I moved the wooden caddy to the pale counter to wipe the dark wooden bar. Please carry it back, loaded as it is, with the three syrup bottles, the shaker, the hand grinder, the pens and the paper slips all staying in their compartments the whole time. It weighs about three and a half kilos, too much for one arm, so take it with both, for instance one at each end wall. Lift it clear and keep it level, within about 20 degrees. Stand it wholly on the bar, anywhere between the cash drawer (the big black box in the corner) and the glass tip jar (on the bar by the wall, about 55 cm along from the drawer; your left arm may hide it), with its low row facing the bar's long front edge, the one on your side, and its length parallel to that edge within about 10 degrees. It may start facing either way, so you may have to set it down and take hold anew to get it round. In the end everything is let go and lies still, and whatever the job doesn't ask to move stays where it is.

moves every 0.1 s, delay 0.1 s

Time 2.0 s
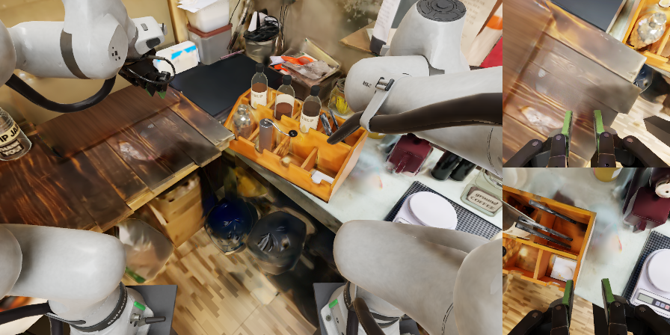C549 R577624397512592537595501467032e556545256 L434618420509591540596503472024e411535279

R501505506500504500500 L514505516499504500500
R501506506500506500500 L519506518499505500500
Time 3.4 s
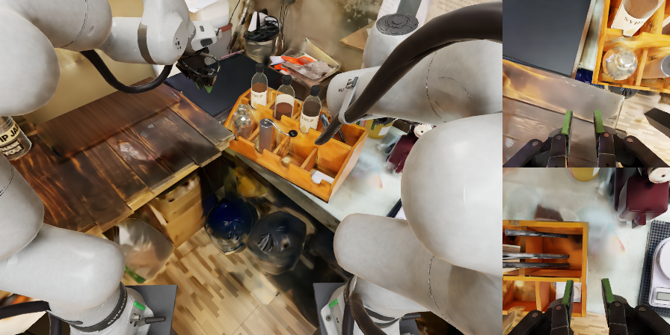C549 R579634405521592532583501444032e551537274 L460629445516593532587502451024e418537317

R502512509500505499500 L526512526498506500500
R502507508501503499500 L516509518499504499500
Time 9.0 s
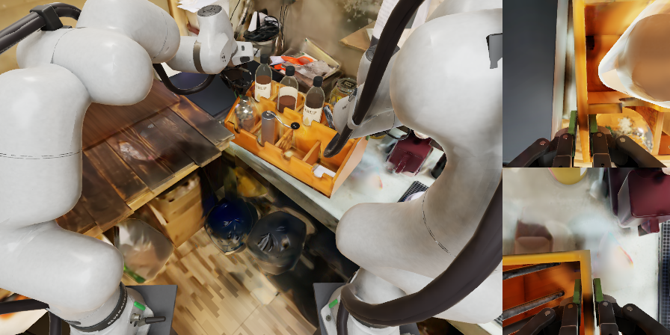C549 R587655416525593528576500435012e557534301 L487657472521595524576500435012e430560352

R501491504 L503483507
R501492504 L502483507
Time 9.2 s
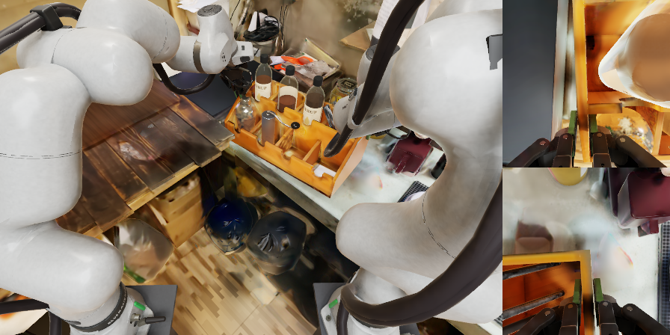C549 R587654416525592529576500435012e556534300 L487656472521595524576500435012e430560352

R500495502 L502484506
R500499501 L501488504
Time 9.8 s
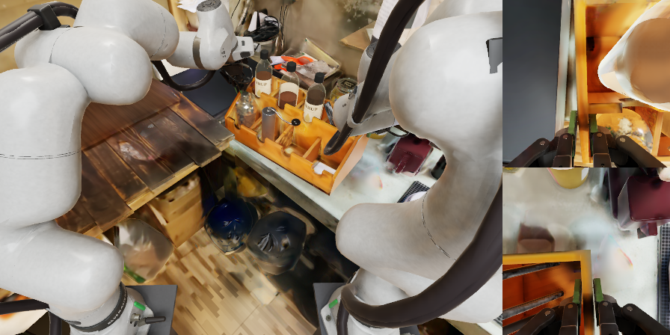C549 R587652416525592530576500435012e556534300 L488652473522594526576500435012e429559351

hold
hold
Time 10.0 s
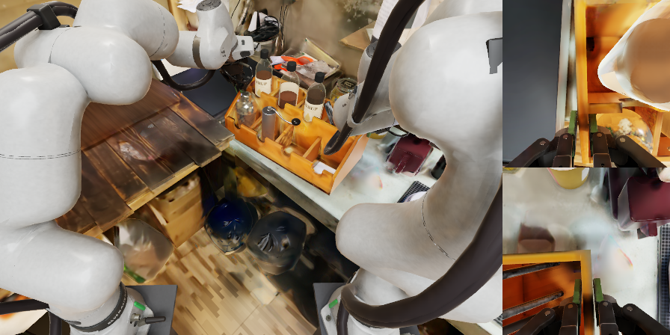C549 R587652416525592530576500435012e556534300 L488652473522594526576500435012e429559351

hold
R500497498500502500490 L501497501500502500490
R499495496 L503494502
R497487489500505500490 L506487504500505500490
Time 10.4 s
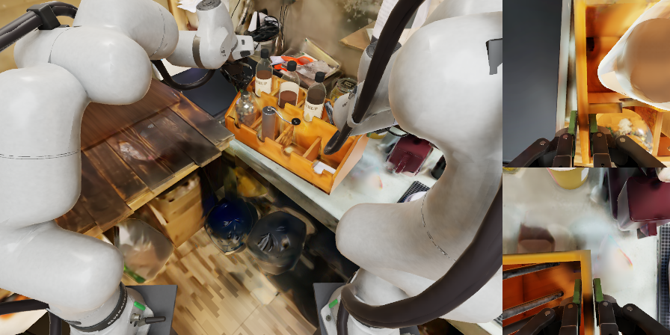C549 R587651416526592529575500434012e555534298 L488651474523594526575500434012e429559351

R495482484500506500490 L508483505500506500490
R492474477500509500490 L511476508499509500490
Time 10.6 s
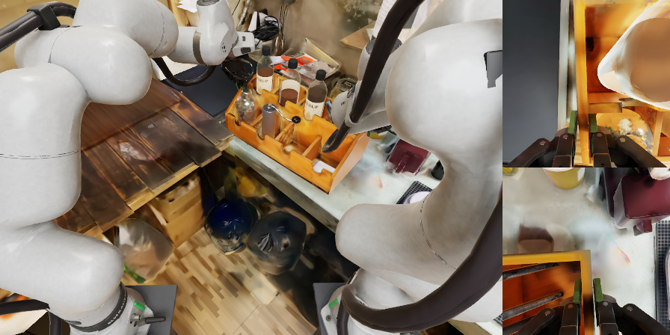C549 R586648413527592528572500431012e552534293 L490647475524594525572501431012e429560352

R491470474500510500490 L513472509499510500490
R489468472499511500490 L516470510499511500490
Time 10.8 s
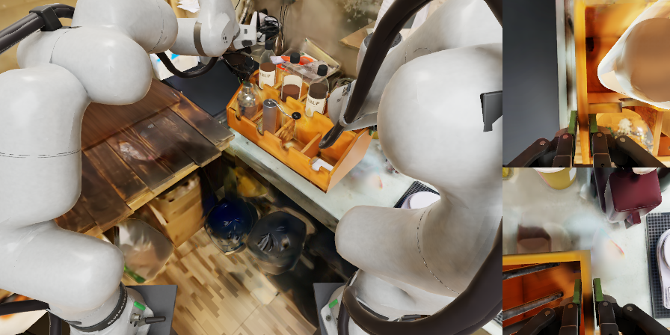C549 R584642408529592526567500426012e548536285 L492641477525594523567501426012e429561353

R489468473499511500490 L516470509500511500490
R488472478499508501490 L509473505500508500490
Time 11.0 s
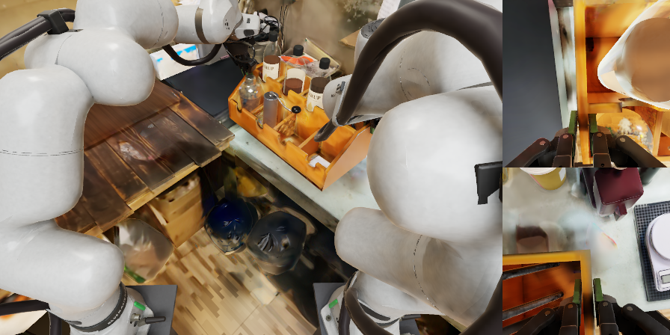C549 R582635402531592524561500420012e545538276 L496635478527594521561500420012e430563354

R487475484500506500490 L502476502500506500490
R486482494500500500490 L485483494499500500490
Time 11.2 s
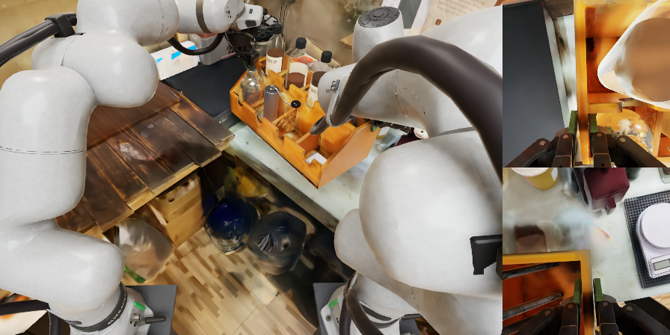C549 R579630399532592523557500418012e543540270 L497629478528594520557501418012e430563355

R485486500499496500490 L474488489499496500490
R487494507499493501490 L466495483500493500490
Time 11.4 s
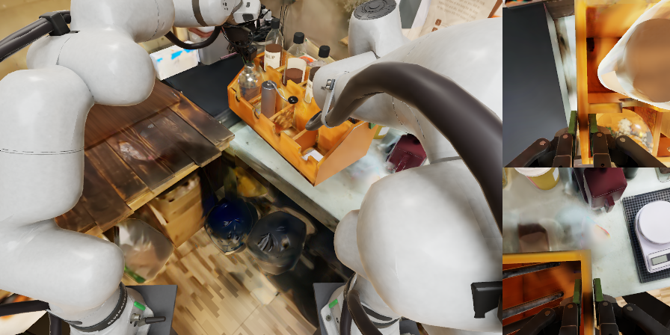C549 R575627399532592524560500420012e543541267 L491626477527594520560500420012e428560352

R490497509499493500490 L467498483501492500490
R492500512499493500490 L469501484501492500490
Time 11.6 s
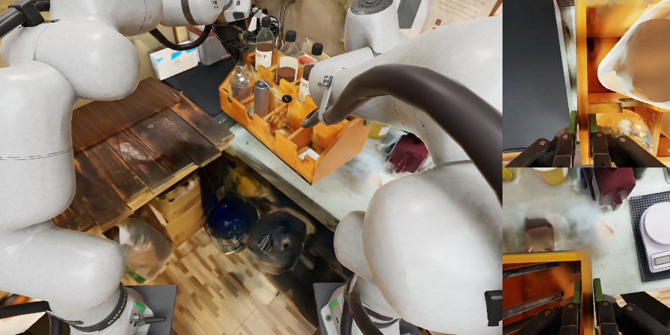C549 R572626401530592526565500424012e544541268 L484625473526594522564500423012e425554347

R495500508499496500490 L480502490500495500490
R493498510500495500490 L479500490500495500490
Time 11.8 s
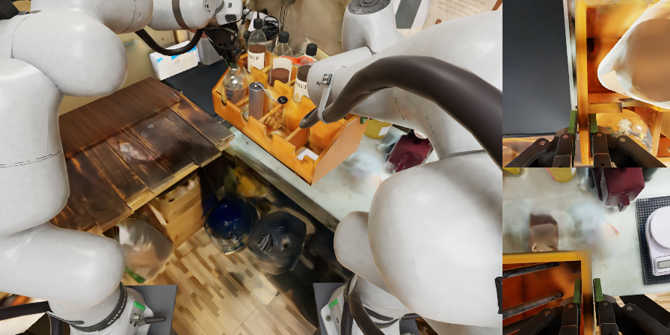C549 R570627403528592526568500426012e545540269 L479626471525594523568500426012e423551344

R492497512500493500490 L476500487500493500490
R488498515500491500490 L467500482501491500490
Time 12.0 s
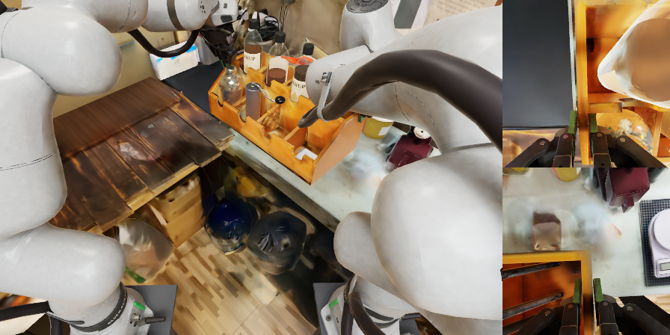C549 R569626404528592528571500430012e546540270 L474626469524594524571500430012e421548340

R491500510500495500490 L477499487501494500490
R492499510500495500490 L480500487501494500490
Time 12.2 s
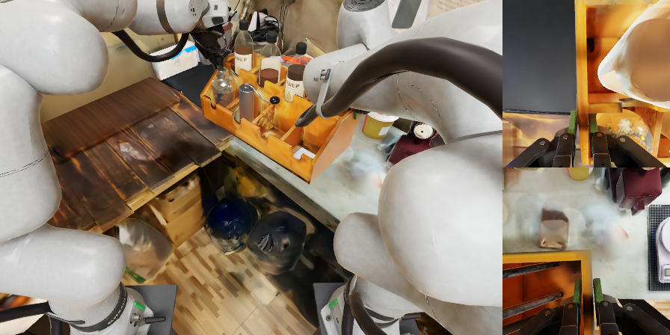C549 R566626407526592529575500434012e547539272 L468625465522594526575500434012e420545336

R491498512500493500490 L477500486500493500490
R485499517500491500490 L467499481500491500490
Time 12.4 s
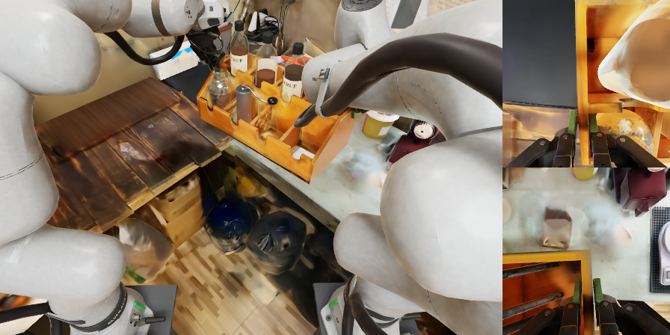C549 R565626409525592531578500438012e548538273 L464626463521594526578500438012e419543332

R489500511500495501490 L478498487501495500490
R491499510500495500490 L482499487501495500490
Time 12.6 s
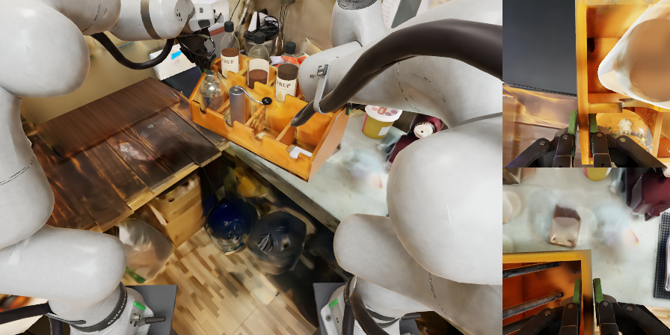C549 R561626411522592532581500442012e549537275 L457625459519594528581500442012e418541328

R490498513500493500490 L479501485500493500490
R482498518500491500490 L468499480500490500490
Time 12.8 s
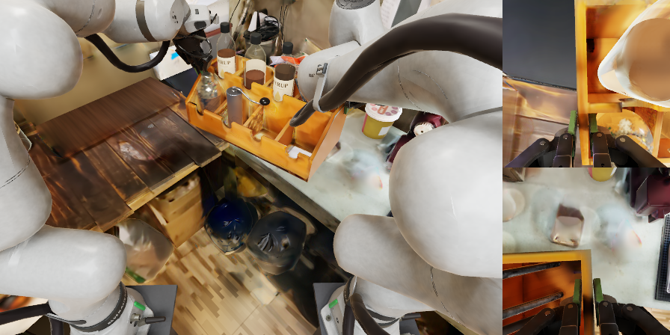C549 R560626413521592533584500446012e550537277 L454626457518594528584500446012e417539324

R487500512500495501490 L478498487501494500490
R489499511500495500490 L483498487501495500490
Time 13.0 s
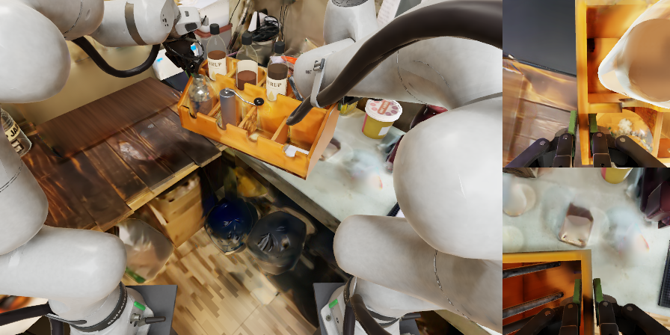C549 R556626416519592534587500451012e551536279 L447625453516594530587500451012e416538320

R488498513500493500490 L481500484500493500490
R479498518500491500490 L470499479500491500490
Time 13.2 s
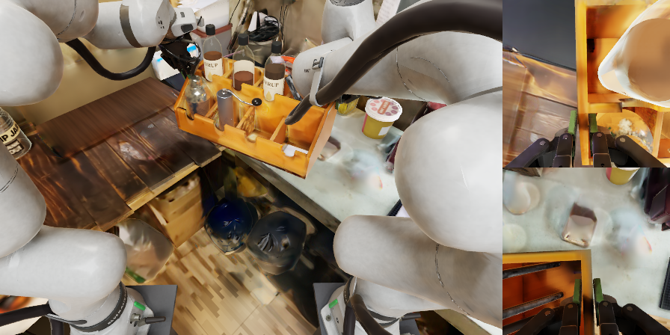C549 R554625418518592535589500455012e552536281 L444626450515594530589500455012e415536316

R476499519500491501490 L468497478501491500490
R478499518500491500490 L473498478501491500490
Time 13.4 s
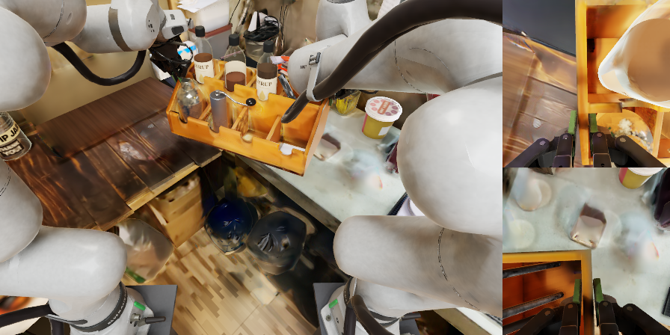C549 R549625422515592536592500461012e553535285 L437625446513594531592500461012e414535311

R481499517500492500490 L476499479501491500490
R477499517500492500490 L475498479501491501490
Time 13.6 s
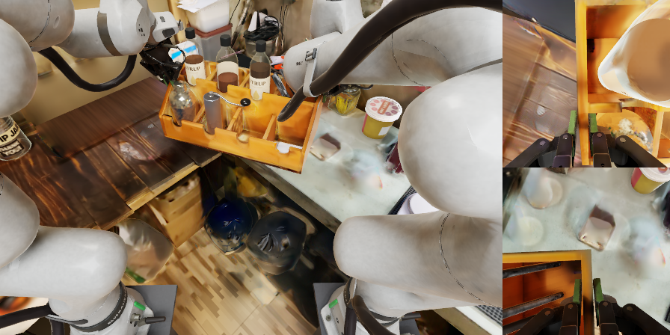C549 R545625425513592537595500468012e553534288 L432625441511594532595500468012e413534306

R474499518500491501490 L473498478501491501490
R476499518500491501490 L475498479500491500490
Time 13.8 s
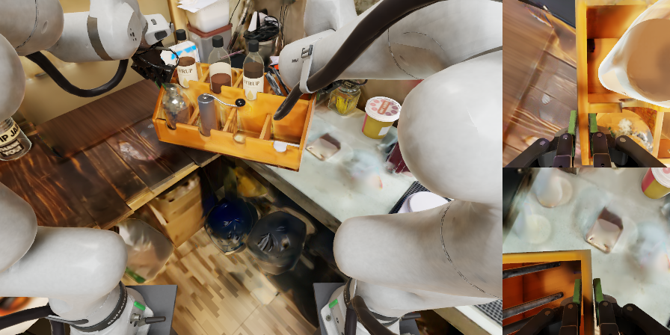C549 R540625428510592538597500474012e554534292 L426625437508594533597500474012e413534301

R474499518500491500490 L476498478500491500490
R473499518500491500490 L476498478501491500490
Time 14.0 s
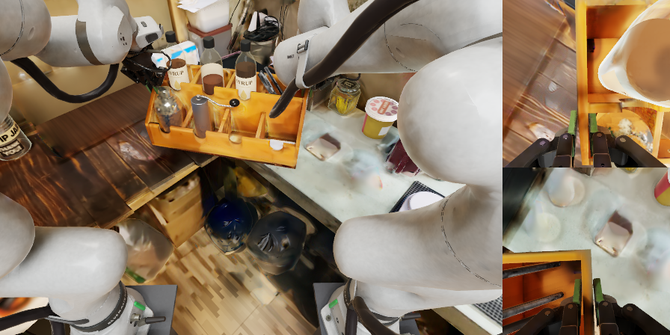C549 R536625431508592538598500481012e555534296 L421625433507594533598500481012e413533296

R473499517500492500490 L478497479501492501490
R472500516500491501490 L478497478501492501490
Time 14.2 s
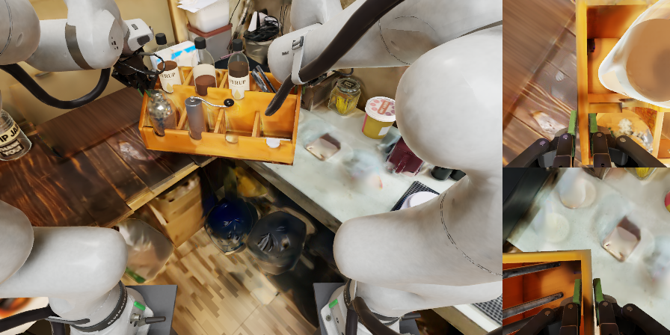C549 R530625435505592538599500488012e555534300 L415625428504594534599500488012e413533292

R470499518500490501490 L479497478500490500490
R472499516500491501490 L480497479500491500490
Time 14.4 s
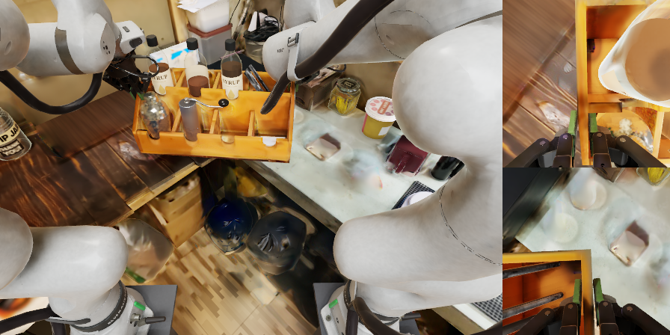C549 R525625438502592539600500495012e556534304 L411625423502594534600500495012e413534287

R470499515500492500490 L480497480500492501490
R470499516500492500490 L482498479501492500490
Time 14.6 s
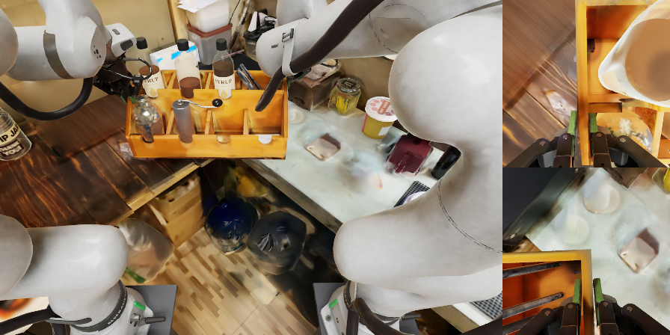C549 R519625441500592539600500501012e556534308 L406624419499594533600500501012e414534282

R470499516499492500490 L482498479501492500490
R468500515499492501490 L482496479501492501490
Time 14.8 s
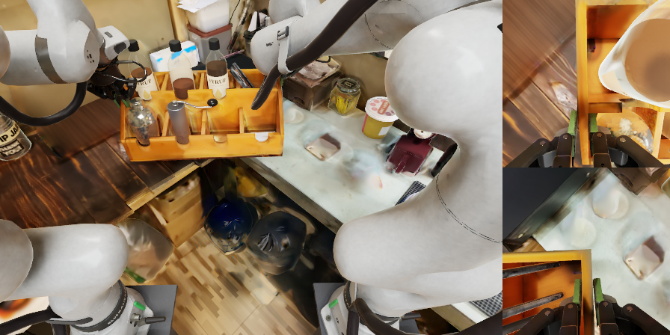C549 R513625444497592539600500508012e556535312 L402624414497594534600500508012e415535278

R468498515500491500490 L484496480500491501490
R468499514500492500490 L484497481500491500490
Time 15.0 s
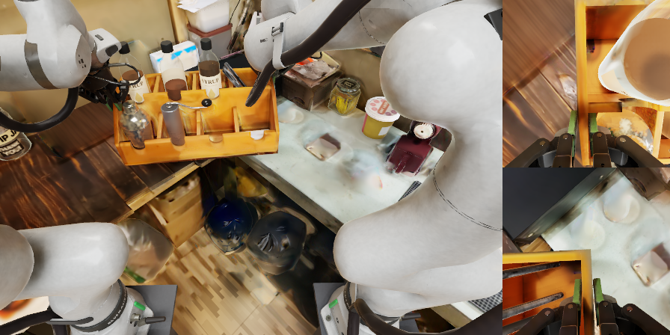C549 R507624447495592539599500515012e556536317 L398624410495594533599500515012e416536273

R466500513499492501490 L484497481500492500490
R465500513499491501490 L485497481501492500490
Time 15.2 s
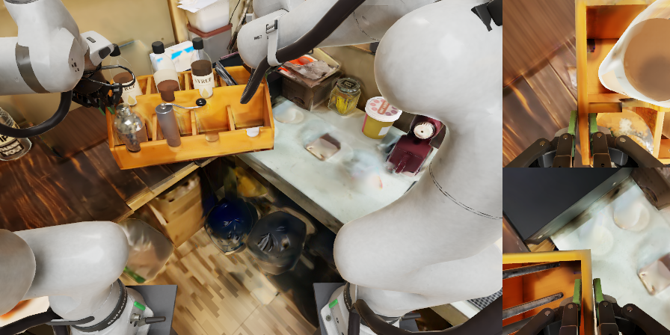C549 R501624450492592538598500521012e556538322 L394624406493594533598500521012e417537269

R465499513500491501490 L486496481501491500490
R464499512500492500490 L486496481501491501490
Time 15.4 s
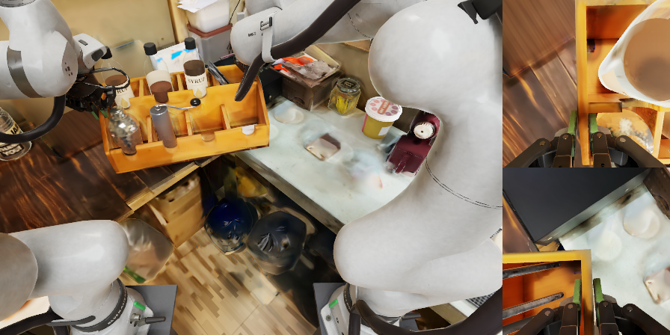C549 R494624453489592538596500528012e555539326 L391624401491594532596500528012e419539266

R464500511499492500490 L486496482500492501490
R463500512499491500490 L487496482500492500490
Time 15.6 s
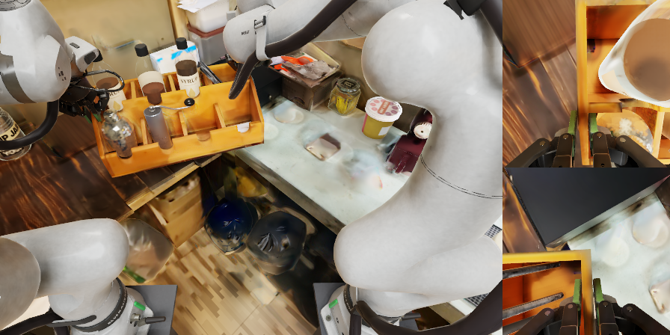C549 R487624455487592537594499534012e555542331 L388624397488594531594501534012e421540262

R462500511499491501490 L488496483501492500490
R462500510500492501490 L488496483501492501490
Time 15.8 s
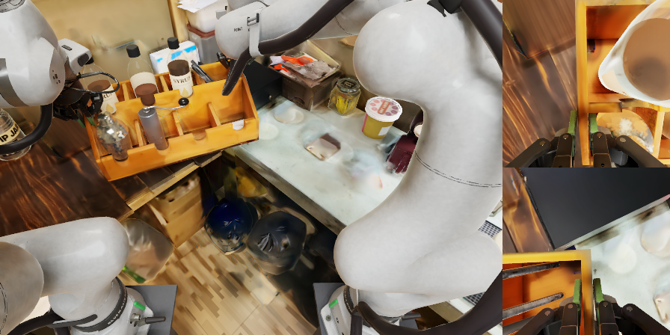C549 R480624458485592536592499540012e553544336 L385624393486594531592500540012e423542259

R462500510499492501490 L489496483501492501490
R475500506499495500490 L493496491500495500490
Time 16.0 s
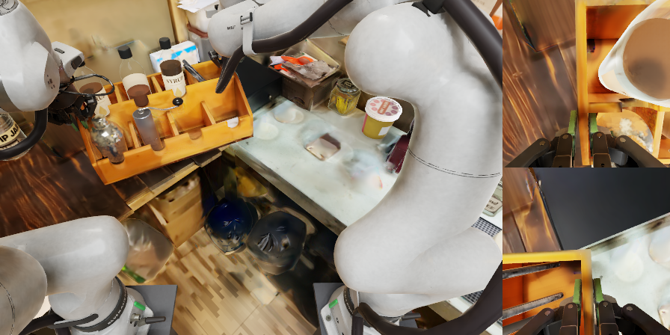C549 R473624460482592535589500546012e552547340 L382624389484594530589500546012e426544256

R475500505499495500490 L494497492500495500490
R471500506500493500490 L493498490500494500490
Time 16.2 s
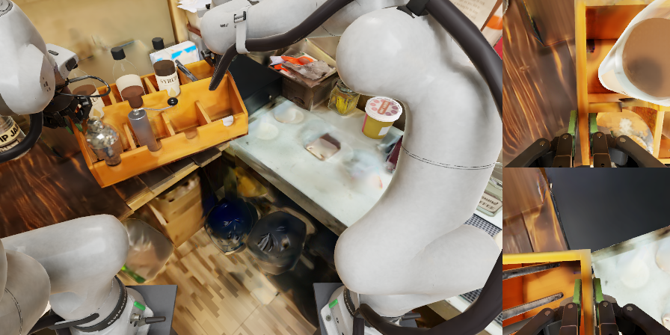C549 R470624461482592534587499549012e550550344 L381624387483594529587500549012e427545255

R462501507499492501490 L489497486500493501490
R460504506499492501490 L488497486501493501490
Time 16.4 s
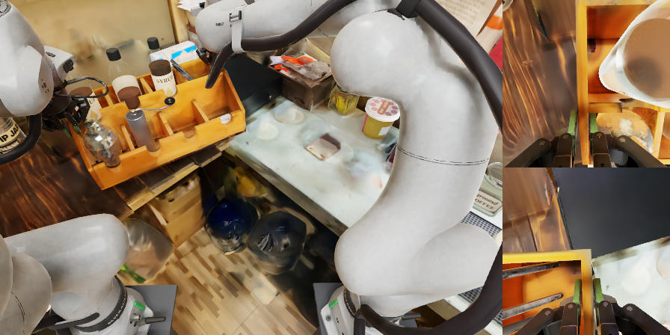C549 R462624463479592533584499554012e548553347 L378624383481594528584501555012e429546253

R463503506499493500490 L491499488501493500490
R473503504499495500490 L495499492501495500490
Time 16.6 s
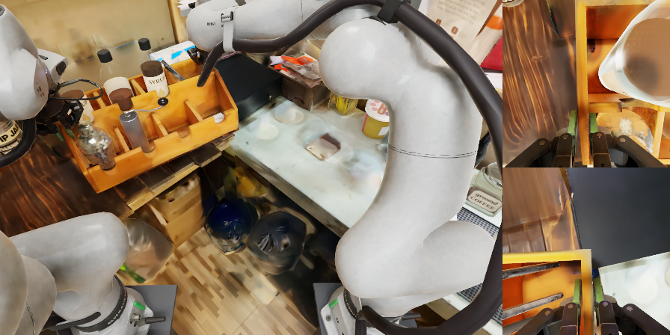C549 R456624465478592532581499559012e545557351 L376624380480594527581500559012e431548252

R472505503499495501490 L493499492500495501490
R470506503499494501490 L493501492501495501490
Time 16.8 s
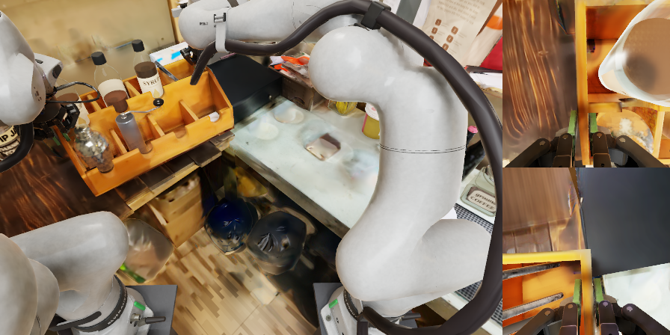C549 R451625466476592531579499562012e542561354 L375625378479594526578500562012e433549251

R467509503499494500490 L492504491501494501490
R470511501499495500490 L492505492501496501490
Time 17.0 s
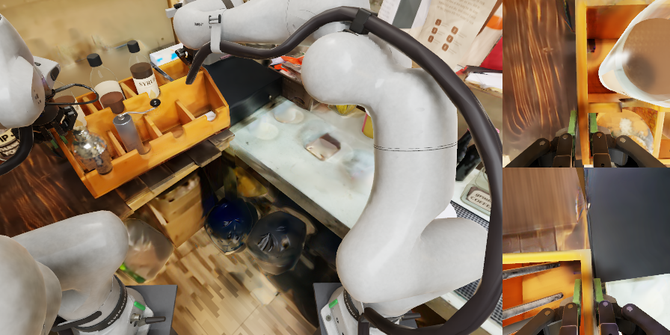C549 R445627467475592530575499566012e539565356 L373627375477594525575501566012e434550250

R483506501 L496501499
R489506501499498501490 L498502502501499500490
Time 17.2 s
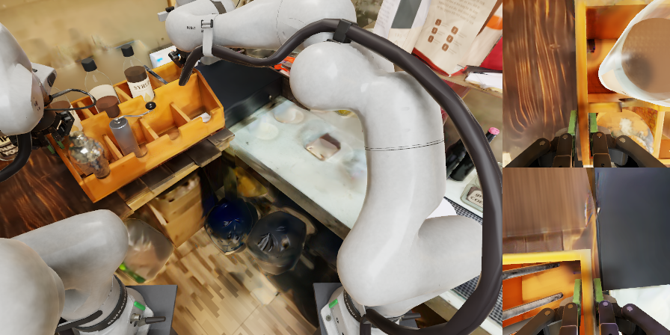C549 R441628467474592529574499567012e536568358 L372628374477594524573501568012e436551250

R490509500 L498505501
R490510499 L498505501
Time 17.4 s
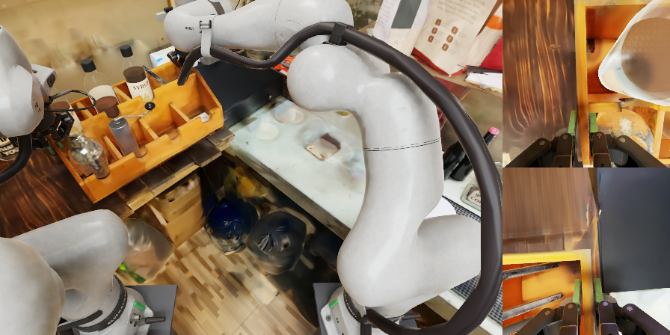C549 R440629468474592529573499568012e535570358 L372629374477594524573500569012e436551250

R493510498 L498505502
R496507499 L499503504
